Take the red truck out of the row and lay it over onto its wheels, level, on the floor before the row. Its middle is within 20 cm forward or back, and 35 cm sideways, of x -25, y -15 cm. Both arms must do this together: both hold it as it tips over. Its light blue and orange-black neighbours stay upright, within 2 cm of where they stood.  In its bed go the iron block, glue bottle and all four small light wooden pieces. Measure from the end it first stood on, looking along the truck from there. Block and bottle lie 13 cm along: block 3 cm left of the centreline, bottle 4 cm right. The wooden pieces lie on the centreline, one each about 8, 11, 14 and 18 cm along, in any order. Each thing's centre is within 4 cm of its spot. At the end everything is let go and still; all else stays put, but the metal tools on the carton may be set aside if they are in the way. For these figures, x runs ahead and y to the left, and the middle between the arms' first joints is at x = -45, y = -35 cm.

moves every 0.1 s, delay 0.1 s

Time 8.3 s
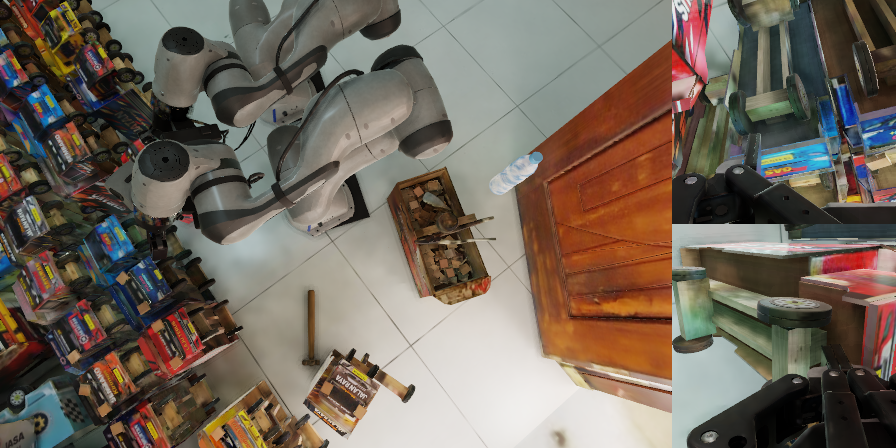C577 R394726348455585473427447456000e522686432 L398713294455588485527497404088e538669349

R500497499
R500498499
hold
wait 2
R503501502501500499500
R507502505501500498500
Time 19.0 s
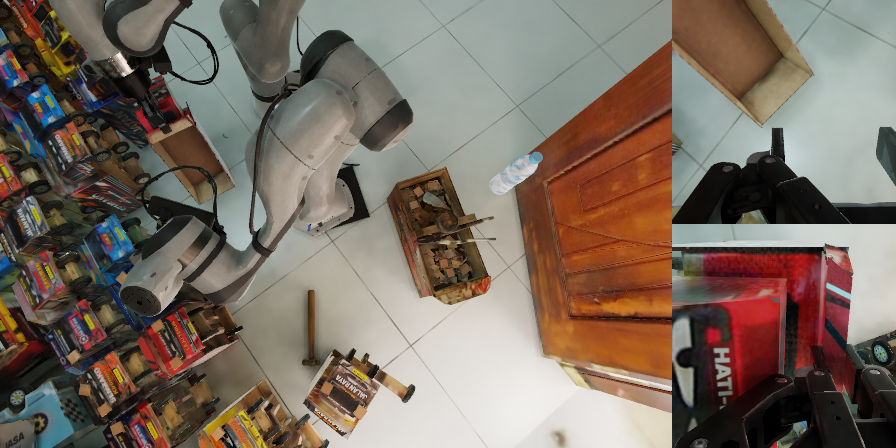C577 R394728366522591464548458423015e484652450 L420731310498576565595522479061e510647341

R503501494502490501490 L500515506514487500495
R511504487505497503490 L499516506514486500500
R521507478508499506490 L496518505514487500495
R522509475509500507490 L495518504514487500500
R521509474509501508490 L494518503514487499495
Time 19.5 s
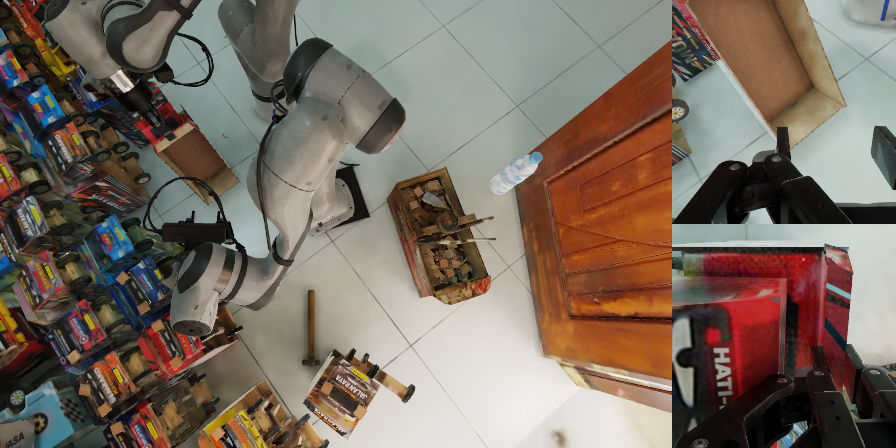C577 R398731359519595476558469424015e479649448 L419739313480556580597523509053e503644336

R521508474509500507490 L494519503514487499500
R520508476510500507490 L493520503514488500495
R520508475510500507490 L492521503514488500500
R518509477509500507490 L492521503514487500495
R516508481508500506490 L492519503513488500500
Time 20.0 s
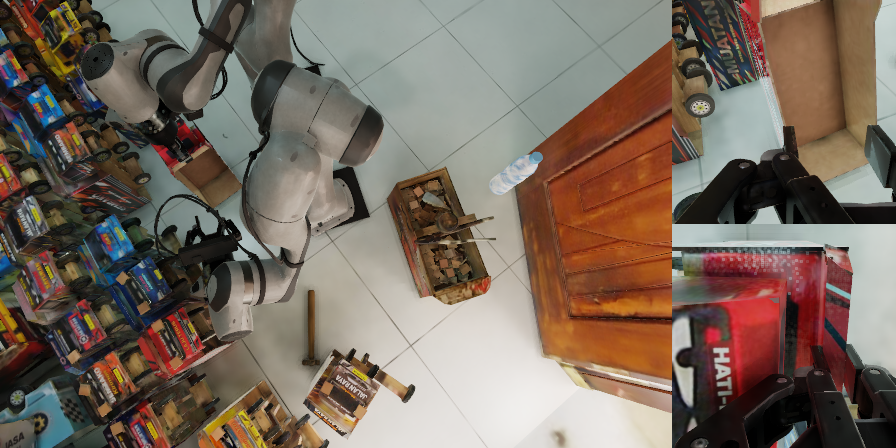C577 R408735346506599492561490421014e480648444 L416749314460534585592515537047e492642327

R509505489504500503490 L495512503508493500500
R506504493503500502490 L495511502508494500500
R505504495502500501490 L494510502509492499500
R506505494503500502490 L496514503509492499500
R504503496 L497507503505496500500
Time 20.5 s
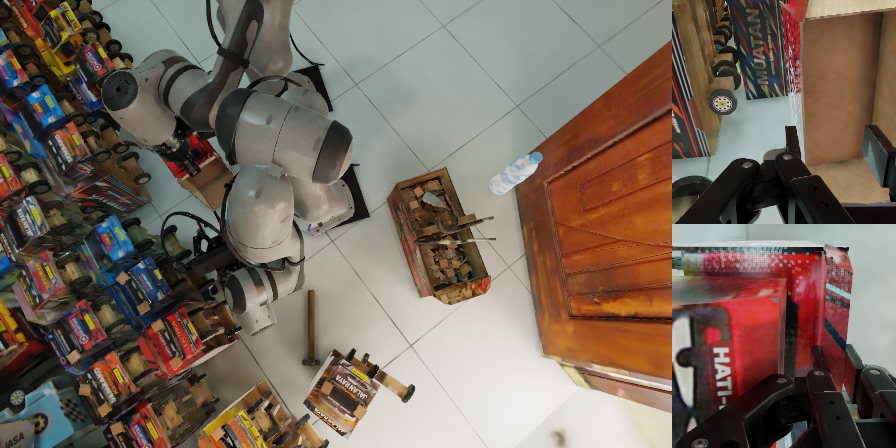C577 R411737342502600497561497421015e479647440 L414755315449522583586508551045e481642319

R503503499 L497504501504497500495
R503503499 L498505501505496500495
R503503498501500500490 L497507502505496500500
R504504498 L498508502505496500500
R503504498502500501490 L497506502505496500500
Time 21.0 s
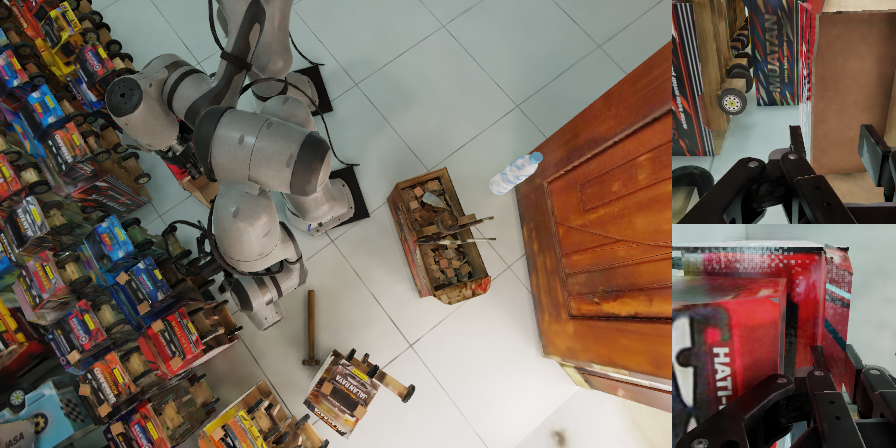C577 R412737341501600499561499420015e478647439 L412759315442514580581502558040e472643313

R503504499 L498506502505496500500
R502503499 L499504502503498500500
R501502501 L500501501
R501502501
R502502501
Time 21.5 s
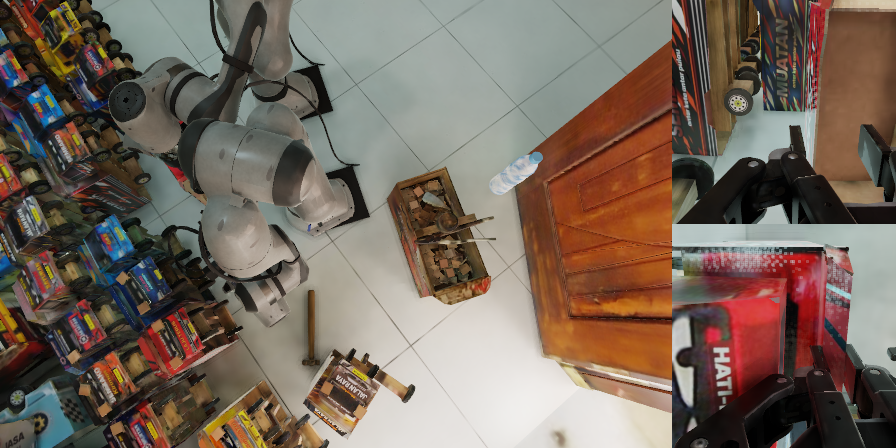C577 R412737341500600500561500420015e478647439 L412760315439510579579500561040e467645310

R502502501
R502502501
R501502501
R501502501
R501502501
R501502501
R500501501 L492502512
L485504523
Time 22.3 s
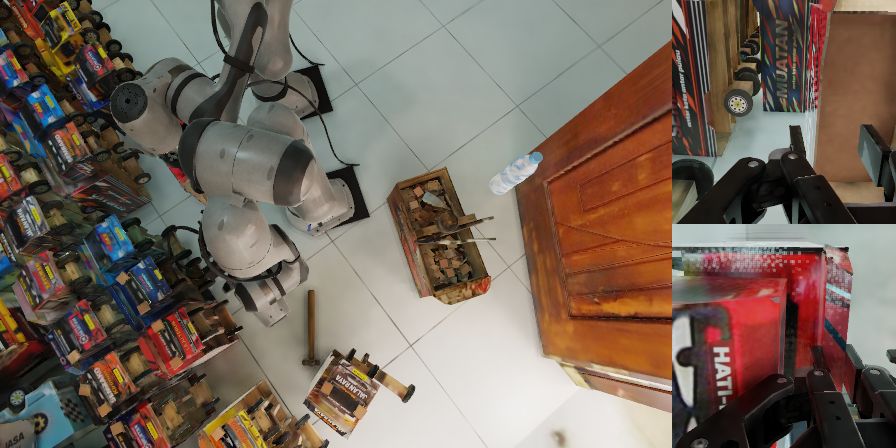C577 R412738340500600500561500421015e478647439 L411760317440510579580500561040e467644311

L479506530
L480505527
L480504525
L480504524
L486504516
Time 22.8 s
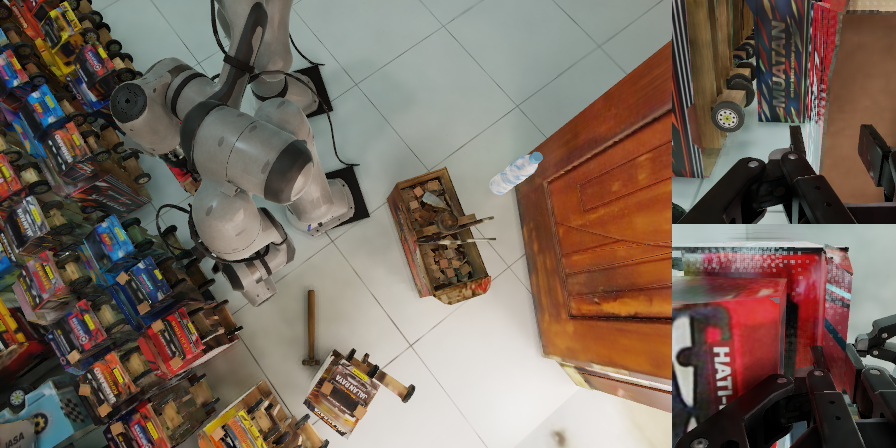C577 R412738340500600500561500421015e478647439 L402762331440510579580499560040e466644314

L490503511
L491502510
L492502509
L493502507499500500491
L495501505499500500491
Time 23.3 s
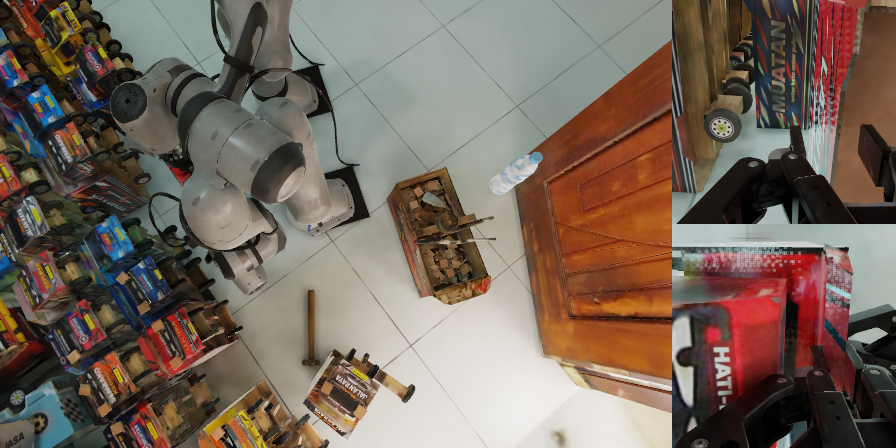C577 R412738340500600500561500421015e478647439 L398763336440510579580500561038e464643316

L495501506500500500480
L496501504500500500487
L498501500500499500471
L499501500500500500481
L499501500500500500483
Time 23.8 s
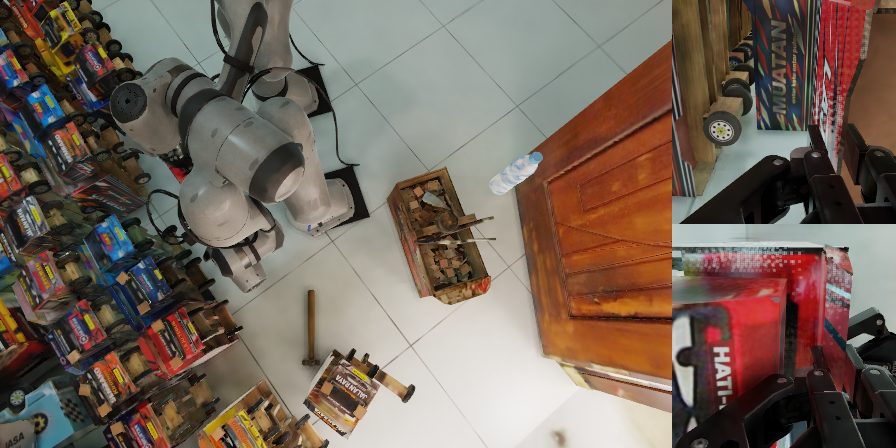C577 R412738340500600500561500421015e478647439 L397763337440510579580500561009e464643316

L499501500500500500492
hold
hold
hold
hold
hold
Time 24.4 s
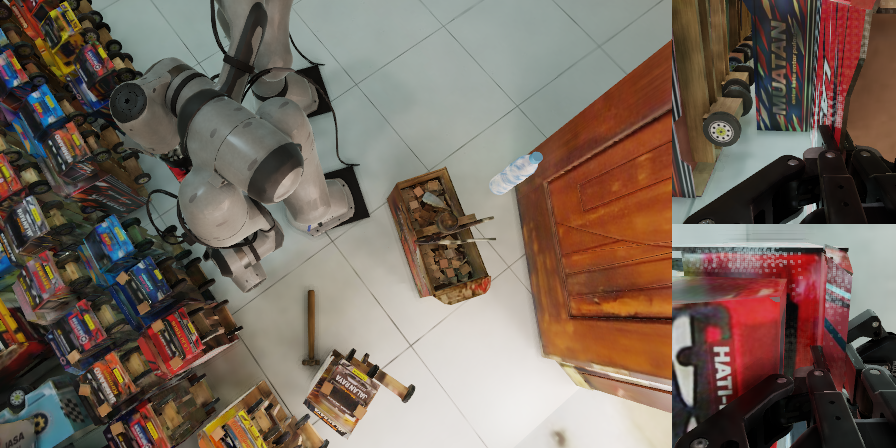C577 R412738341500600500561500420015e478647438 L396763338440510579580500560004e465643316

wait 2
R501498500 L500498499
R501496500 L500496499
R503492496 L502492495
R506488492 L505488491
R506490492 L505490492
R503495496 L503495497
R501498499
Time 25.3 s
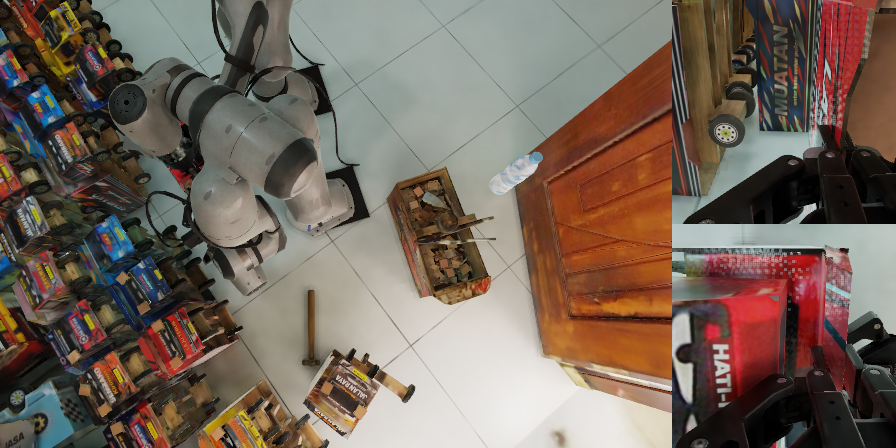C577 R414735339500600500561500421015e478646438 L398761335440511579579500561004e469642317

R500497499 L499497501
R500497499 L499497501
R501497499 L499497501
R501498499 L500498501
R501498499
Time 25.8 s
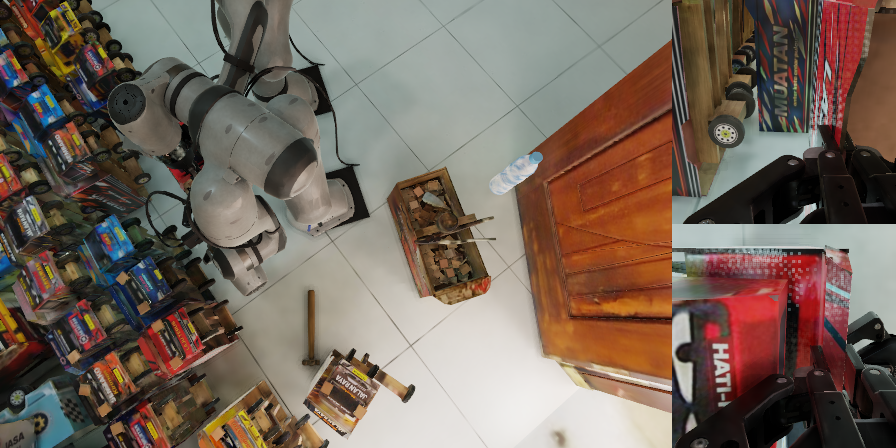C577 R413735339500600500561500420015e478646438 L398760335440511579580500561004e470642318

R501499499
R501499499
R501499498
R508494491497501498490 L509495491497501498497
R515488484494503496490 L517491482494502496497
R518485478491503493490 L523488474491503494497
R517487479491502493490 L522490474491502493497
R512493484493501494490 L516495481493502494497
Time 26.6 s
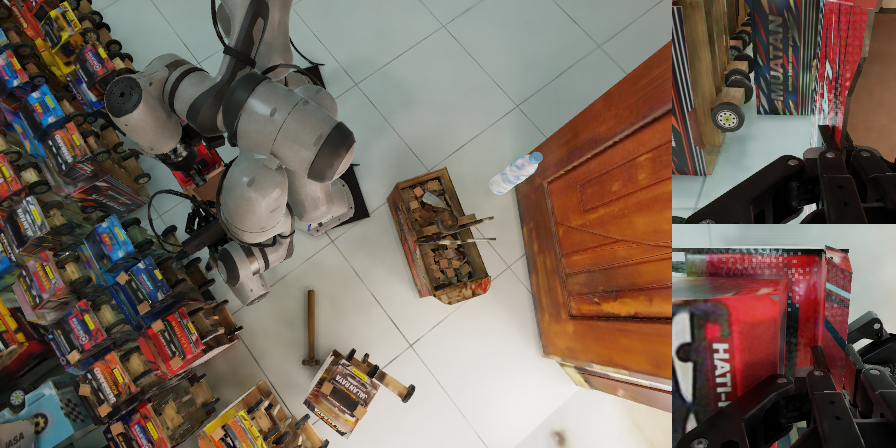C577 R419730332507599490557488419015e478647440 L405756326443523579581500558004e486641324

R511495483491501494490 L516496478492502494497
R512495481489502493490 L518497475490503493497
R511495482490501494490 L516496476490502494497
R510496484490501493490 L516497477490502493497
R509499483487502491490 L517500475488502491496
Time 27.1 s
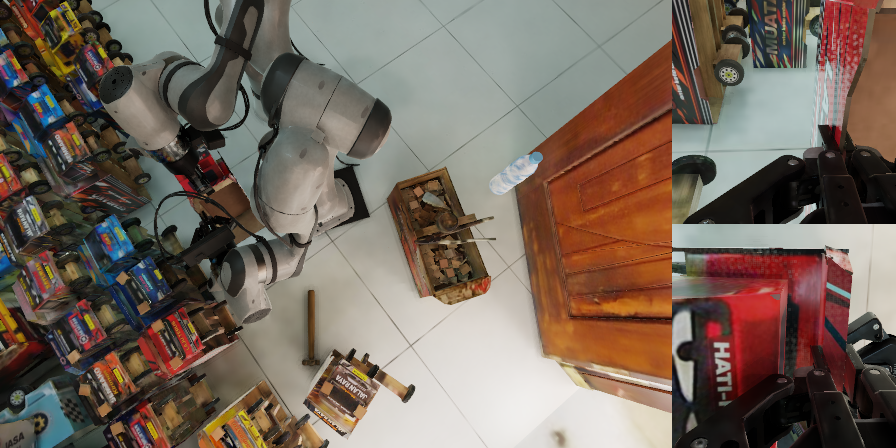C577 R425727324516596476553471420015e476646442 L412753315449539576583500556004e498643333

R506499486490501494490 L511500480491502493497
R505501490491501495490 L510500484491501494497
R505504489488502493490 L512503481489502493497
R506506485483502490490 L514503473484502490497
R505508489484502491490 L513504477485502491496
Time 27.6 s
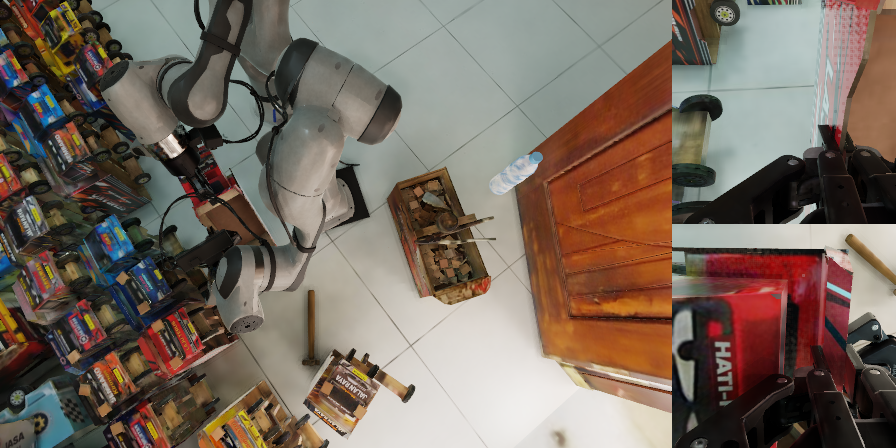C577 R429728317529584454543445429015e473646444 L420753302459563566585500553004e503645341

R502512491485502492490 L510507480485502491497
R502514491484502491490 L510509480485502491497
R501518492484502491490 L509511481485501491497
R500520492484501492490 L508513482485501491497
R500521493485501492490 L507512483485501491497e495501515
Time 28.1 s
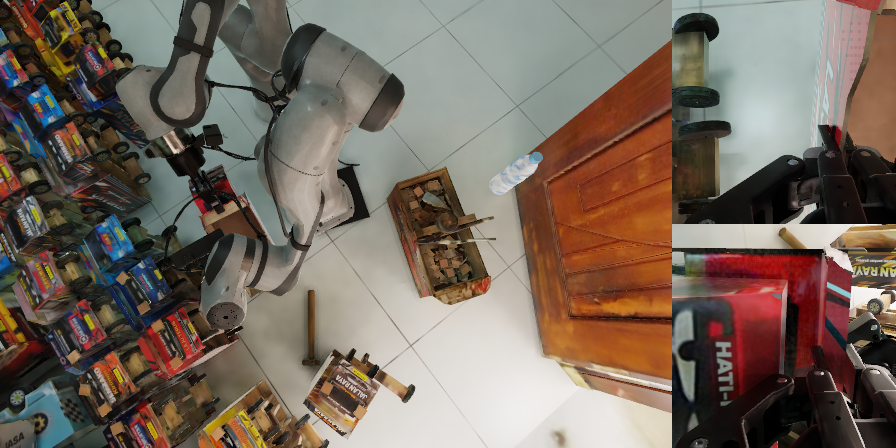C577 R430736313539562432531422446015e465644444 L424758292473584546587500550004e505646349

R500519493485502492490 L507511484485502491497e494501515
R500517493484502492490 L506507484484502492497
R500515493484502492490 L506505484484501492497
R501517492484501492490 L506505483484501492497
R500520491484502492490 L506508483485502491497
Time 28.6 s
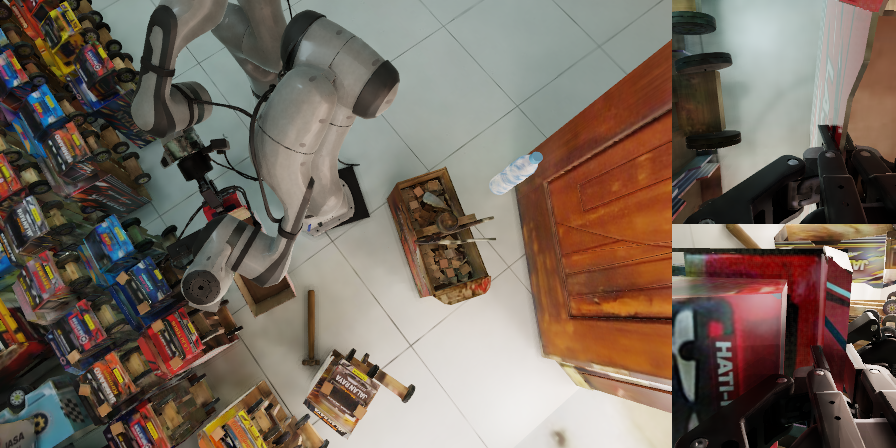C577 R431745309545535418516406469014e452641431 L428761284488597521588500548004e503648356

R501523489484502492490 L506511482485502492497
R502524487484502492490 L506511481485502492496
R502524486485502493490 L505511481486502493497
R501521487488502495490 L504510483488501494497
R500514491493501497490 L502507490493501496497
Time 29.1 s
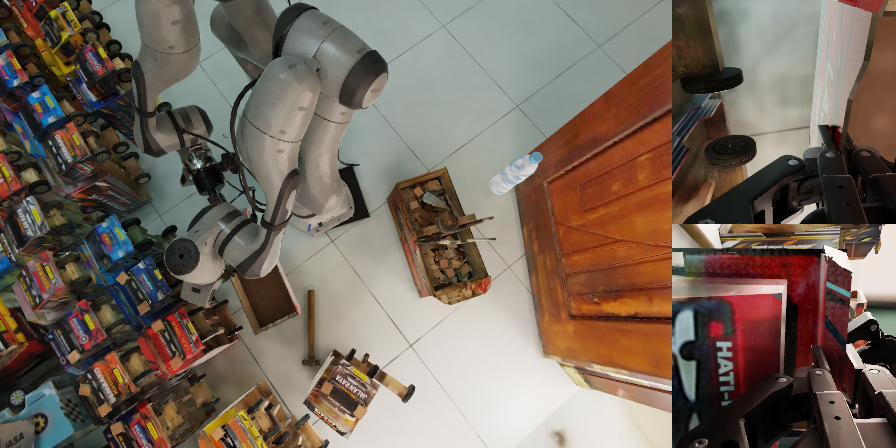C577 R433757304545506411502400494015e435644408 L430767275502600496589500545004e498647359

R499510493495501498490 L502505492495501497497
R499509493495501498490 L501505492495501498497
R500511493495501498490 L502507492495501498497
R499508495497501498490 L501506495497501498497
R498505497498501499490 L500504497
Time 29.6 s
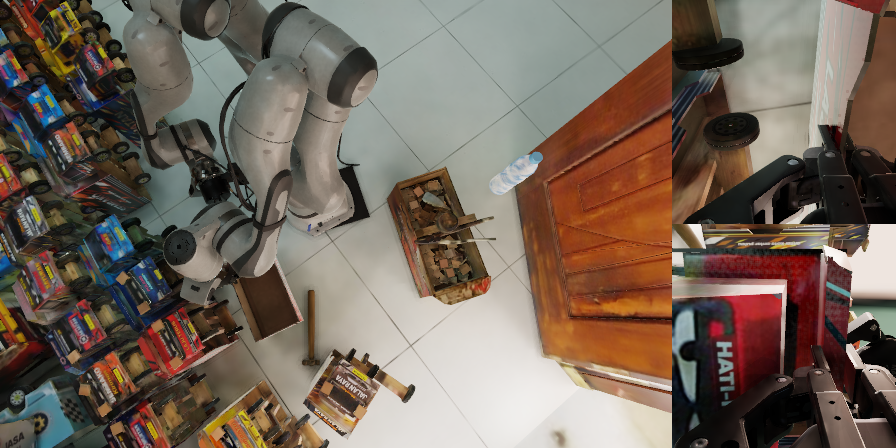C577 R434762301545497411499400502014e427650396 L432769271506599488589500545004e494646359

R498505497 L500504497498501499497
R499507496498501499490 L501505496
R499506497 L500505497498501499497
R498505498 L499504498
R497505499 L499505499
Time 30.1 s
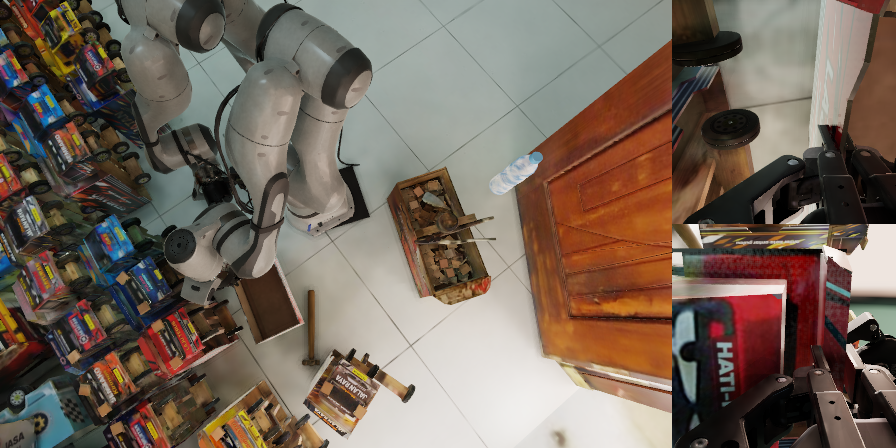C577 R434764300544495411498400504015e425653392 L432771270507599486590500544004e492646358

R498504499 L500504500
R498504500 L500504500
R498503500 L500503501
R499503500 L500503501
R499503500 L500503501
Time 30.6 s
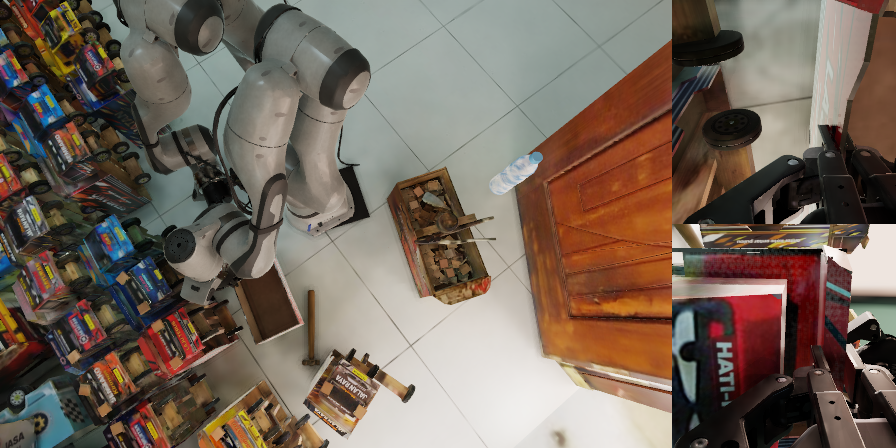C577 R434765299544495410497400505015e424654391 L432772270507599485590501544004e492645357

R499503500 L500503501
R499502500 L500503501
R499502500 L500503501
R499502500 L500503501
R499502500 L500503501
R499501500500501500514 L500502501500500500514
R499501501500501500506 L500502501500500500514
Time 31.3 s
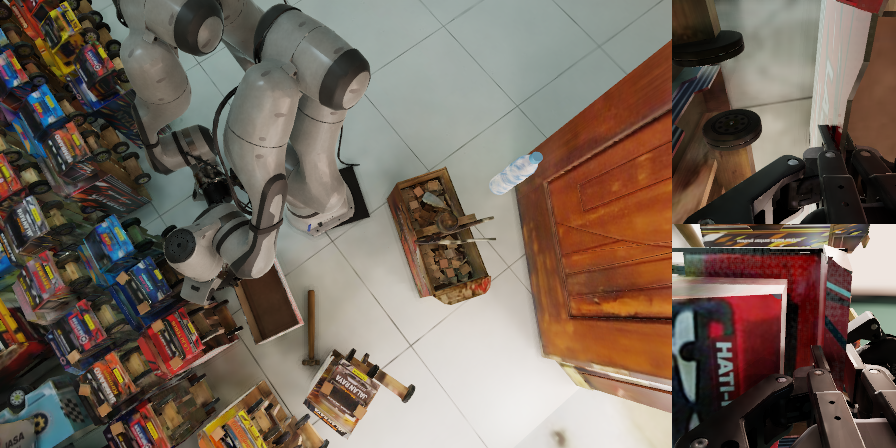C577 R434765299544495410497400505015e423654391 L432772270507599485590501544005e492645357

R498501502500500500510 L500501501500500500522
R499499505 L498498499500501500512
R497498507500500500507 L499494500500501500509
R496498510 L499491501
R495498517 L498480502
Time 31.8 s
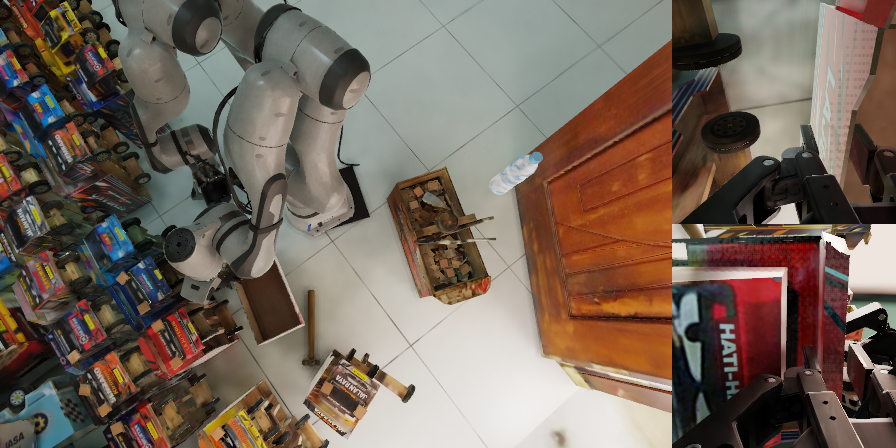C577 R432765301543495410498400504029e423653393 L431771270507599485590500544027e494647359

R492498521 L498472504
R490482524 L499464504501507500507
R491465524 L502463504501514500507
R491451526 L509466501501517500505
R491451528 L516468499500518500500
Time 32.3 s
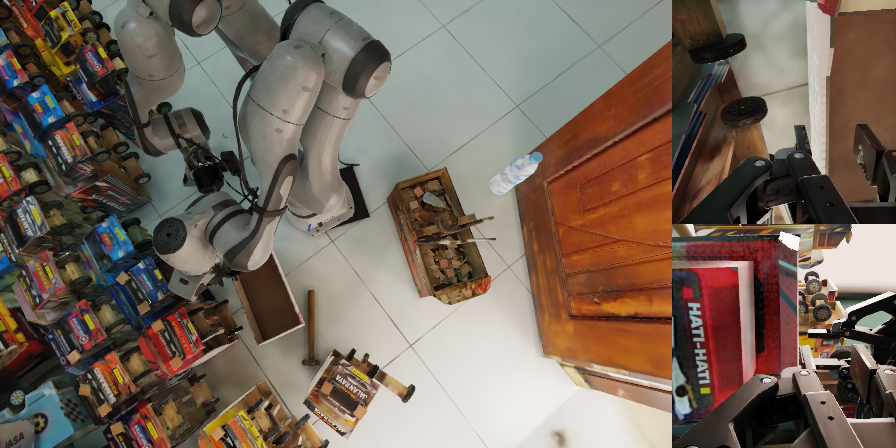C577 R427754311543495410498400505029e428648404 L432754272505599484596500528034e504653368

R492459524 L518474498500516500500
R494467520 L517479499500513501500
R495473517 L515484499501511500500
R497482513 L510489499501508500500
R498484511 L508491499500506500500
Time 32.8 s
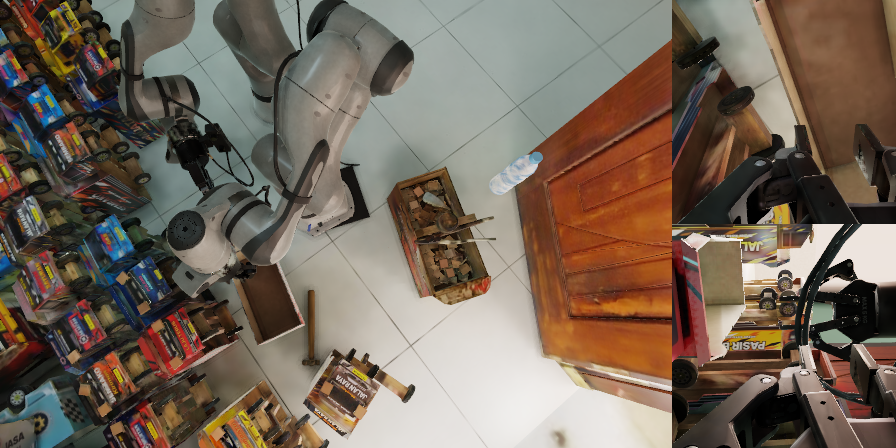C577 R422737320543495410498400505029e443641425 L440745271501599484600500506034e514662375

R500486509 L508493499500506500500
R498484510 L509492500500506500500
R499487510 L507494499500505500500
R500491507 L505495499500504500500
R501493506 L505496499500503500500
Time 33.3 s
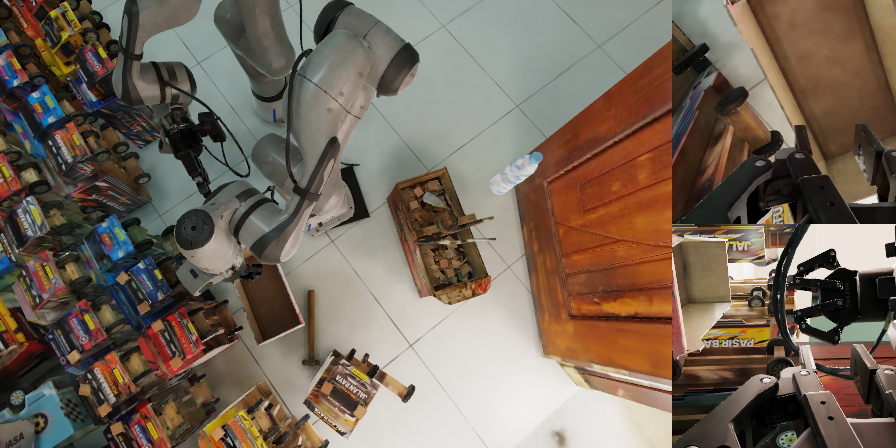C577 R421731324543495410498400504029e450641433 L443742271499599484600500496034e517665376

R501493505 L504495500500503500500
R501493506 L504496500e509505498
R500493506 L504496499500503500500e509504497
R500493506 L504496499500503500500
R501496504 L503497500
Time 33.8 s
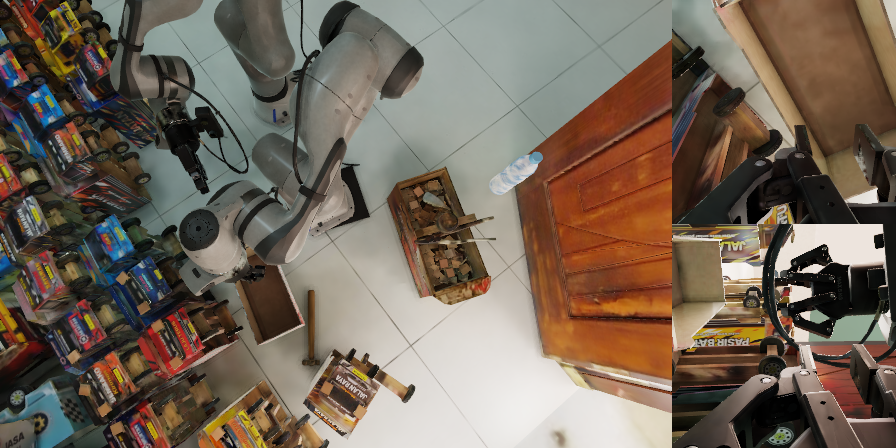C577 R420727325543495410498400504029e453641436 L444741271498599484600500492034e519666376

R503499503 L502498500
R503500502 L501498499
R502500502 L501499499
R502499501
R502499501
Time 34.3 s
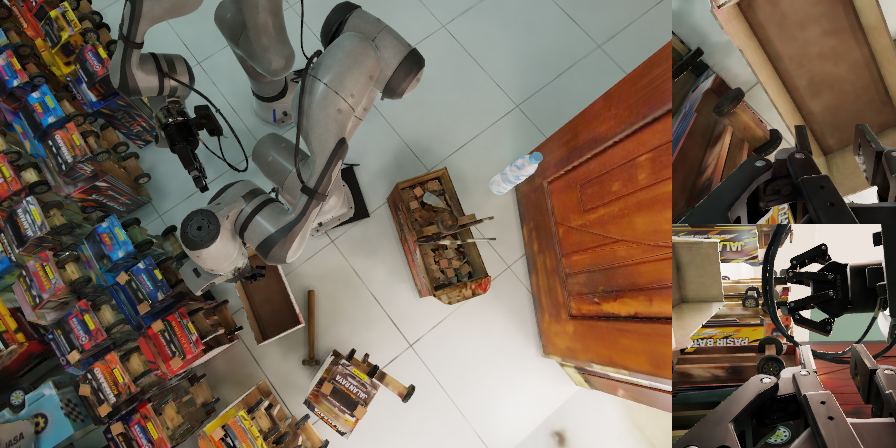C577 R420727326543495410498400504029e453641437 L445740270499599484600500492034e520666376

R502499501
R501500501
hold
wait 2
L502499498e498500501
L508499493e492496503
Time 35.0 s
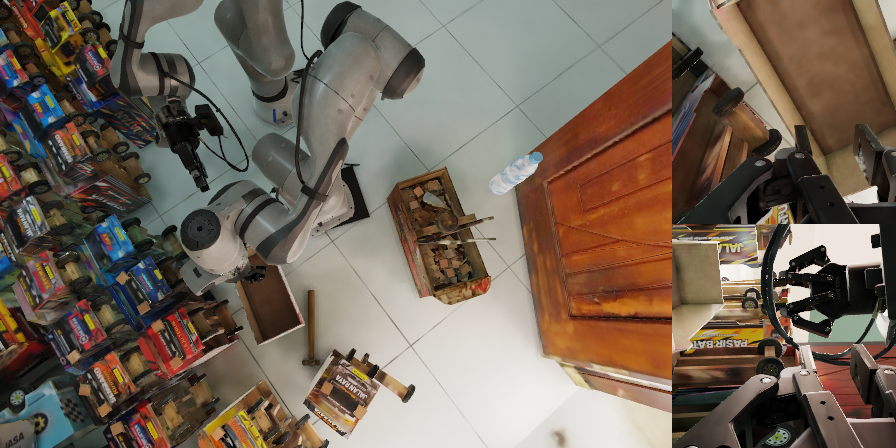C577 R420727326543495410498400504029e454641437 L445740270499599484600500491034e518666376

L516498485501499499500e483491504
L525498477502498499500e472484502
L533497470503498498500e464478499
L543497468503498499500e459477496
L553498467504498499500e456476492
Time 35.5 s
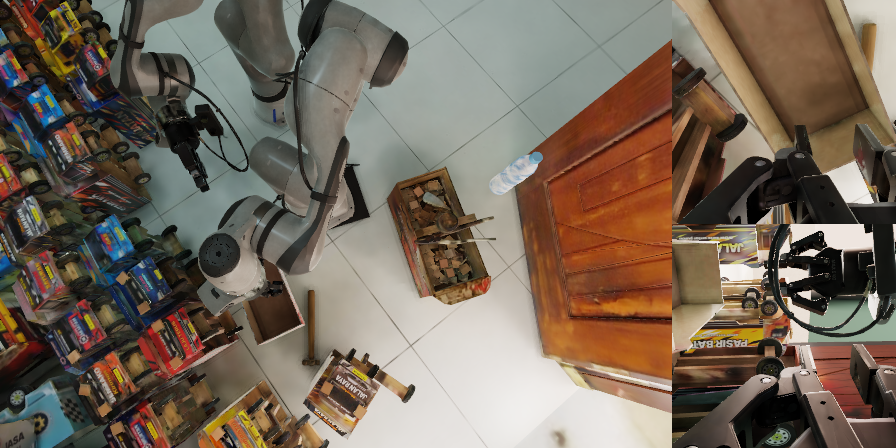C577 R420727326543495410497400504029e454641437 L460739259501599488600498495034e506659376

L563499468504497499500e455476486
L573501471504497499500e455475478
L581503478504497500500e459477472
L590505487504496501500e464479467
L596506496504496501500e471481461
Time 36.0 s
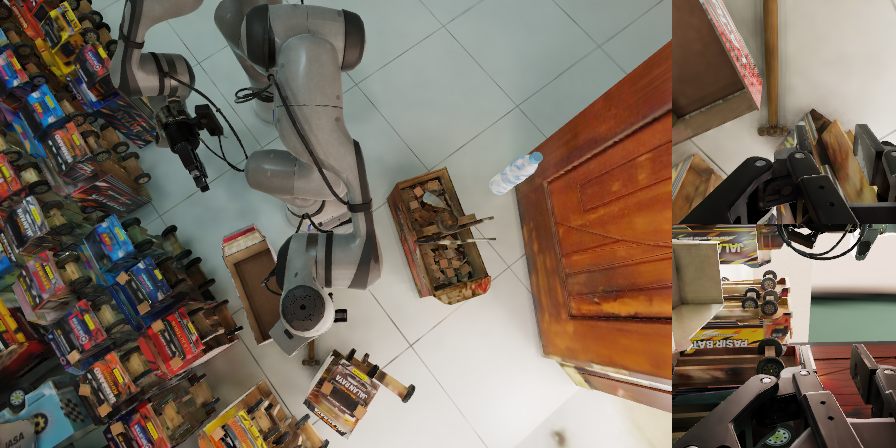C577 R420727326543495410497400504029e454641437 L496740247503600495600497500034e487649368

L598508507504496501500e479483458
L597510520504496501500e488486458
L594512531504497501500e496489460
L587512539503497502500e502492463
L578513544503497502500e508494466
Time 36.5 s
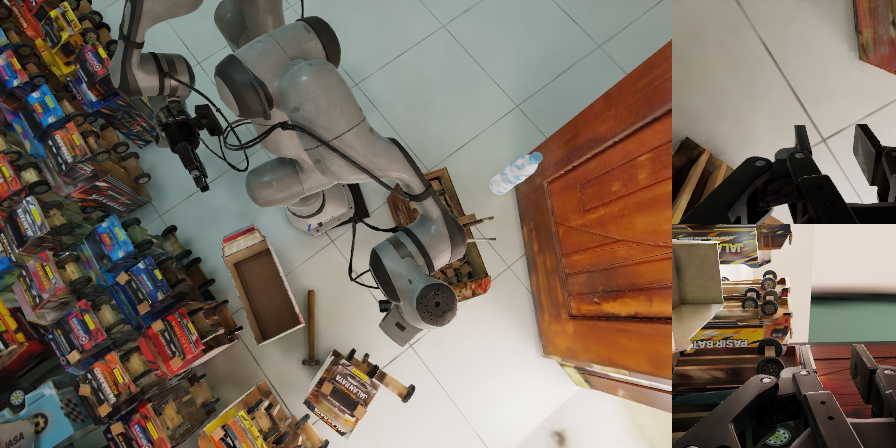C577 R420727326543495410497400504029e454641437 L553745260502600503600498509034e480642348

L567512546502497502500e511496472
L554511544502497501500e512498478
L542509538e512499484
L528508528501499501500e510500489
L515505516e507500493
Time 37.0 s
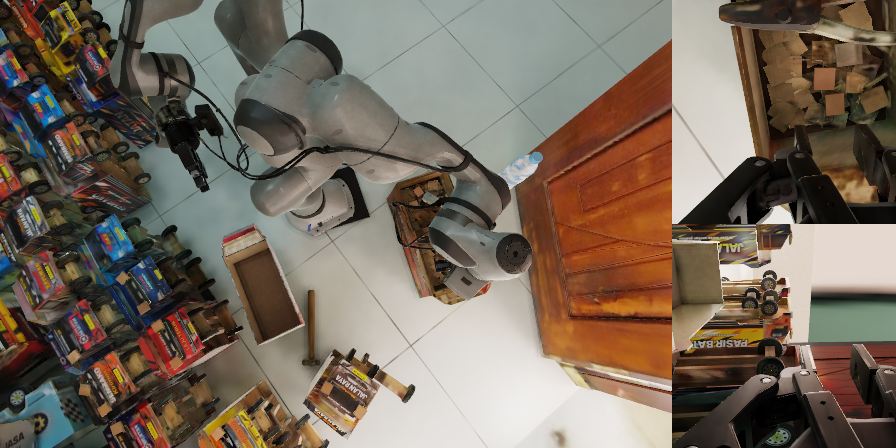C577 R420727326543495410497400504029e454641437 L580751283500600507599499513034e484641338

L505502503e504500496
L500500497
L499500497
L499500497
L499500497
L499500498
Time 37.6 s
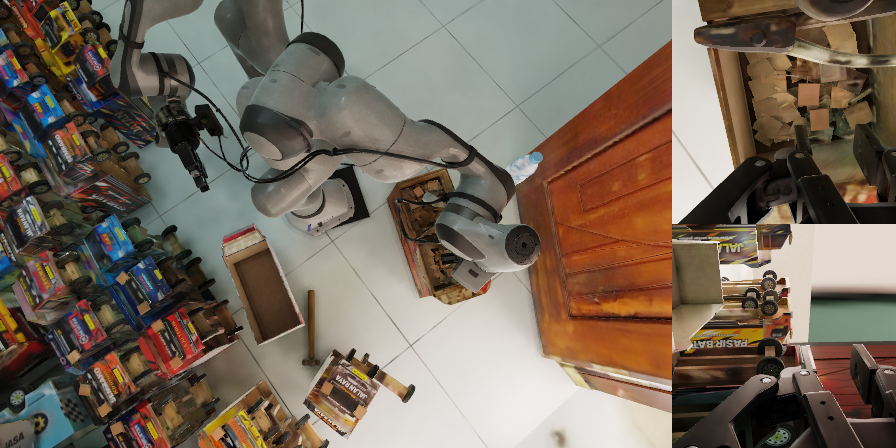C577 R420727326543495410497400504029e454641437 L581751284499600507599500513034e485641336

hold
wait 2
L501512500
L502524500
L503532500
L502530501
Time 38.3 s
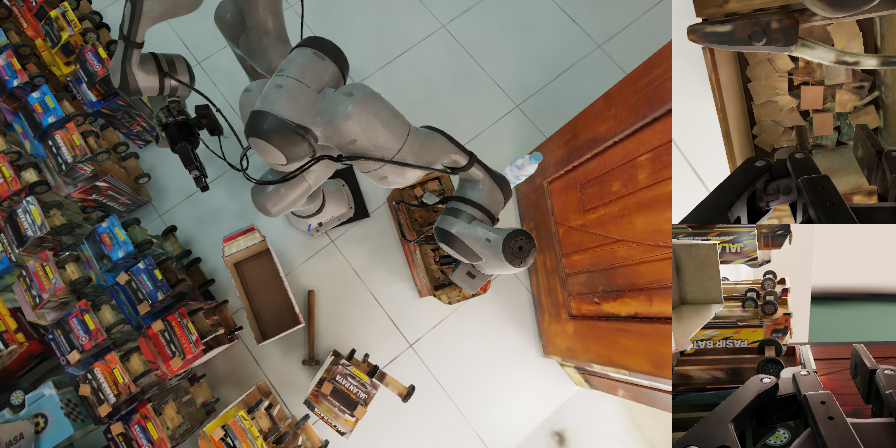C577 R420727326543495410497400504029e454641437 L581759284499600507599500514034e488641333

L501527502
L501528502
L501530501
L500529501
L500526502
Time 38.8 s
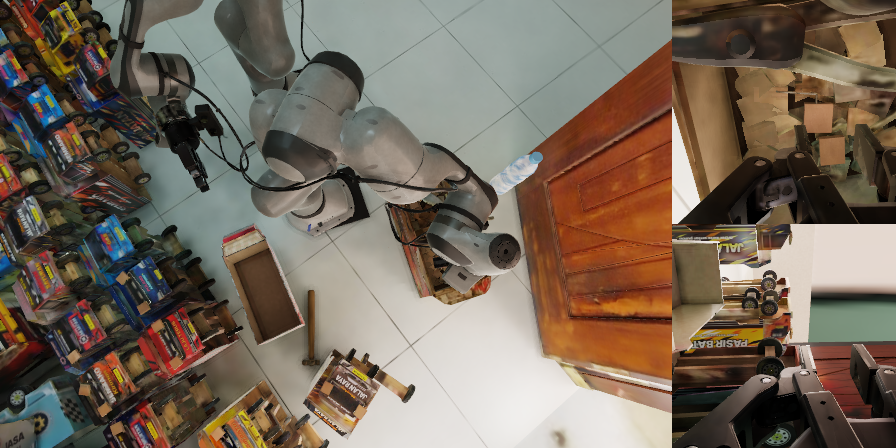C577 R420727326543495410497400504029e454641437 L581772285499600507599500514034e494642327

L500524502
L501518501
L501514500
L501507500
L500504501
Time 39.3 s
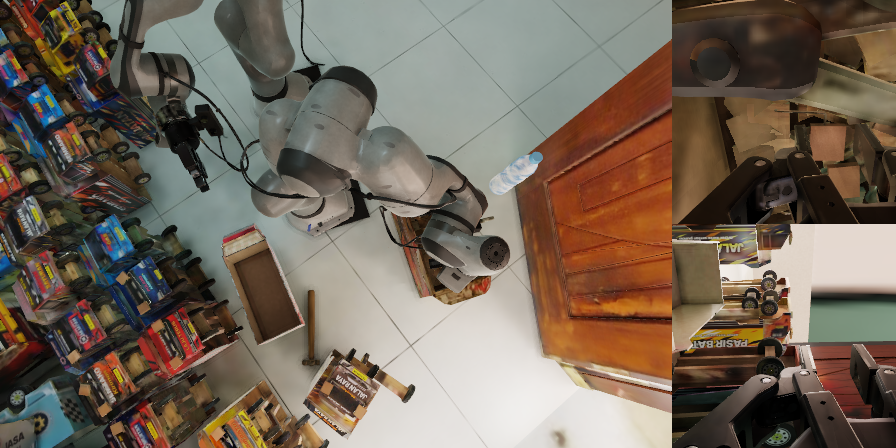C577 R420727326543495410497400504029e454641437 L581782286499600507599500514034e499644322

L500502500500500500467
L500501500500500500467
L500500500500500500469
L501500500500500500478
L500495500500500500479
